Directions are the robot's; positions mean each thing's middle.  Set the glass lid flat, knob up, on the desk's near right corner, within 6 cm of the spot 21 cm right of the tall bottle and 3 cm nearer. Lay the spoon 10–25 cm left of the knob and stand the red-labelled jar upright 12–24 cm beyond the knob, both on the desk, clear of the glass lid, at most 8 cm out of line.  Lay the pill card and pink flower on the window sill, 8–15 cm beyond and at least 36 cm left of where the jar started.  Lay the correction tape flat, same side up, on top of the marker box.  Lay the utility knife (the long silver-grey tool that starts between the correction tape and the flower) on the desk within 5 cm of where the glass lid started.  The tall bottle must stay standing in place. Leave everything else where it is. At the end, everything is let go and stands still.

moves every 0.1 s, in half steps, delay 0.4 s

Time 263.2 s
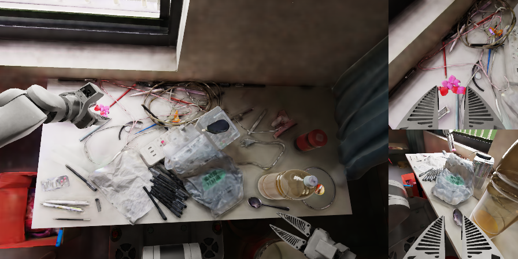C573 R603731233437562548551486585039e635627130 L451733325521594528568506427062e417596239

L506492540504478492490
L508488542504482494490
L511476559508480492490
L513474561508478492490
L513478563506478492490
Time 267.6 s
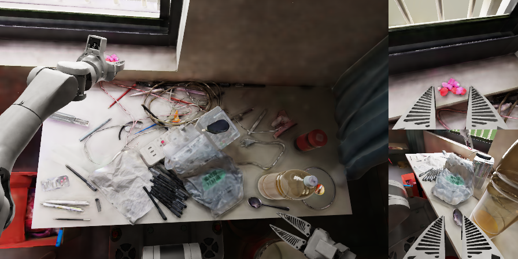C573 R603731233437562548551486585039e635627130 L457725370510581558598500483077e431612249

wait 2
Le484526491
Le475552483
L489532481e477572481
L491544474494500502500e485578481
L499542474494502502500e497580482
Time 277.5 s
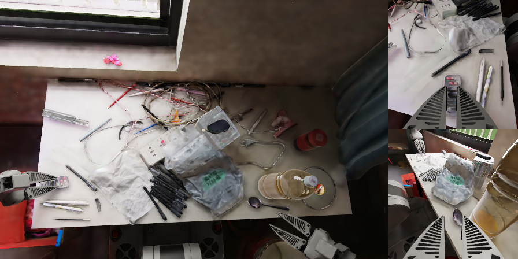C573 R603731233437562548551486585039e635627130 L415750263551585514526500403022e392633183

hold
hold
hold
L500488504502492496490
L502478508504486490490
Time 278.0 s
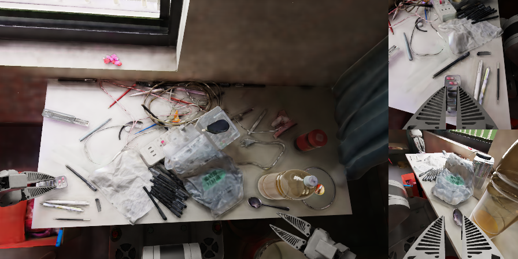C573 R603731233437562548551486585039e635627130 L415747263551585513526500403022e392630182

L503476514505480484490
L505470530507476480490
L506470546507474482490
L505474556507474482490
L508478550505480486490e504528492
L505478558505482488490
L509476566505482488490
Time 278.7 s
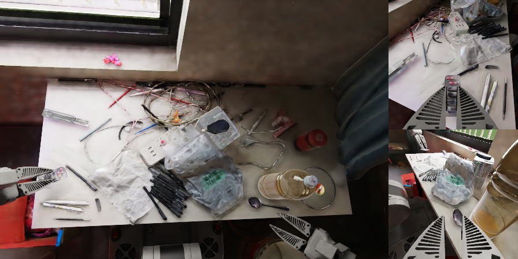C573 R603731233437562548551486585039e635627130 L415739270557577527541502409022e392629179

L509472574507480488490
L504480550504486492490
L508486546502488492490
L507484564502484492490
L506478576502480492490
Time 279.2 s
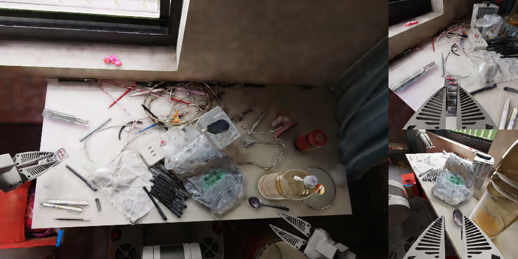C573 R603731233437562548551486585039e635627130 L417734285559569541557499418022e392634179

L506480552502486494490
L508484550500488494490
L507488564498484494490
L506480580498480494490
L506480554500488496490
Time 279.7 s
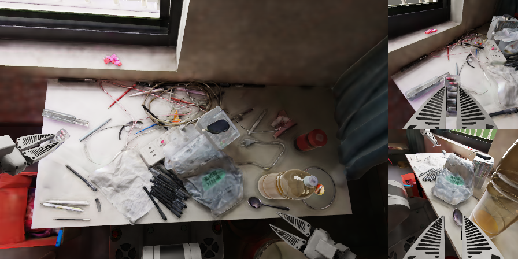C573 R603731233437562548551486585039e635627130 L418730299557565550568497426022e393638182

L507480554498488496490
L507488566494484496490
L508480578496482496490
L501482556498488498490
L504484552496488500490
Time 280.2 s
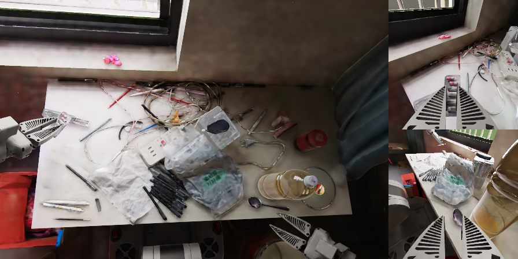C573 R603731233437562548551486585039e635627130 L418728312553564556576493436022e395641187

L501488566494484500490
L506480578492482500490
L504480554496488500490
L505476556498488500490
L503486564492484502490
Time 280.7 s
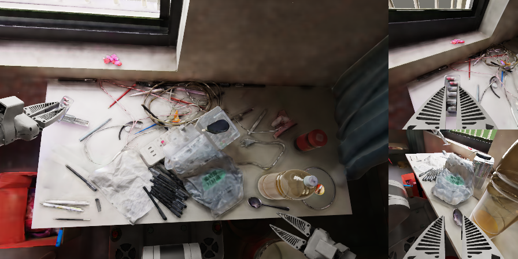C573 R603731233437562548551486585039e635627130 L419727327546567559584488447022e397643196

L510478577492484502490
L507474556498490500490
L509474556498488500490
L505484564494482504490
L514474577496482504490
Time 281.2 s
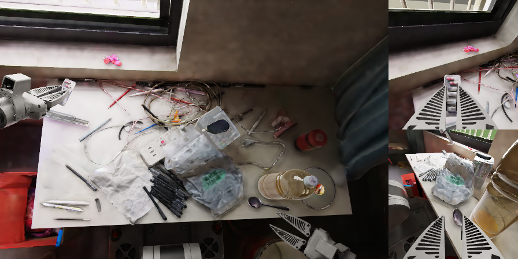C573 R603731233437562548551486585039e635627130 L420725341538571559590486460022e402643209

L512478553498490502490
L514480551498488506490
L507484562498480510490
L521480571498480508490
L518484545500488504490
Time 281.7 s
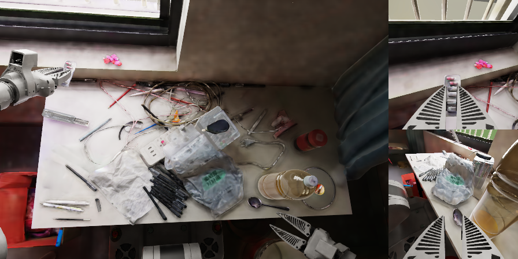C573 R603731233437562548551486585039e635627130 L422721356528574561595486472022e409640223

L518492539500486506490
L508506540499478512490
L518504535500482508490
L517514517500490504490
L506522506500494502490
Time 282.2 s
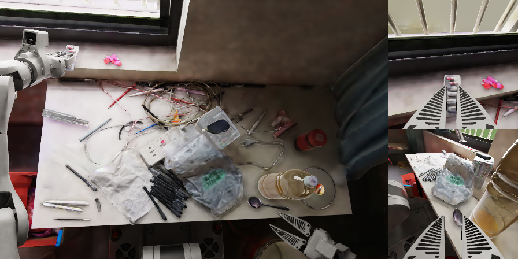C573 R603731233437562548551486585039e635627130 L422718369513577562599493487022e418637234

L504524502
L500522502500496502490
L498516502
L502514502
L500508500
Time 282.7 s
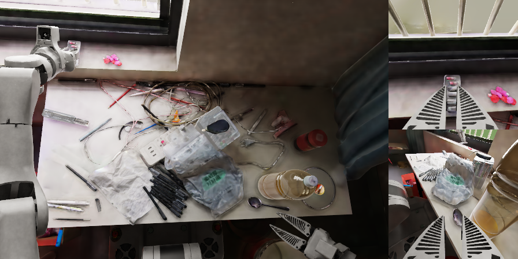C573 R603731233437562548551486585039e635627130 L424721374502578563600499499022e425639239

L500508500
L500510500
L500512500
L500510500
L502506500500500502514
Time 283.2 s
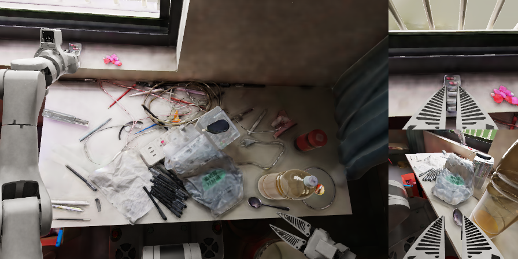C573 R603731233437562548551486585039e635627130 L424724374500578563600499501022e427640240

L502502502500500502514
L502502502500500500510
hold
hold
hold
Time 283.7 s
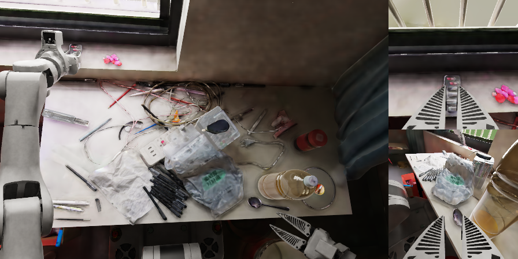C573 R603731233437562548551486585039e635627130 L424726374500578563600500501029e427640240

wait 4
L500478500
L500458500
L497432484500498500512
L497416468500498500512
L498432452498500502521
L500450446498502500516
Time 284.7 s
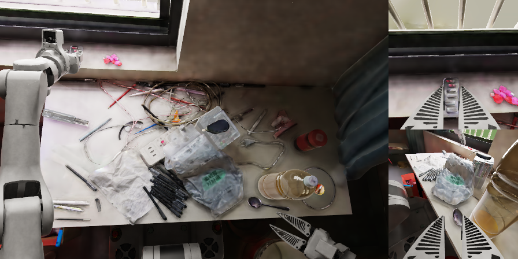C573 R603731233437562548551486585039e635627130 L425724375500578563600500501034e427640239

L500478464498502500508
L497500484
L498506494
L500504494
L500504494
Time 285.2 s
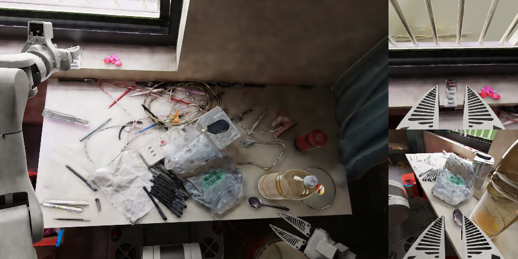C573 R603731233437562548551486585039e635627130 L425706368500577563600499501059e422644234

L500504496
L500504496
L500504496
L500504496
L500504496
L500504496
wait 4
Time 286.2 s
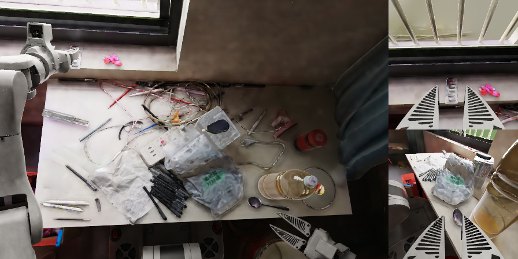C573 R603731233437562548551486585039e635627130 L424706366500578563600500501059e421645233

hold
hold
hold
hold
hold
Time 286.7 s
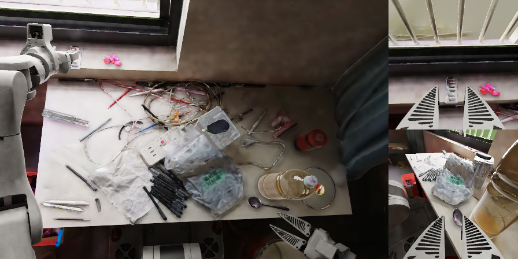C573 R603731233437562548551486585039e635627130 L424706366500578563600500501059e421645233

hold
hold
hold
hold
hold
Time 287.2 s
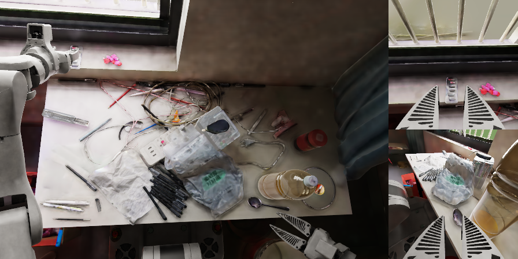C573 R603731233437562548551486585039e635627130 L424706366500578563600500501059e421645233

done
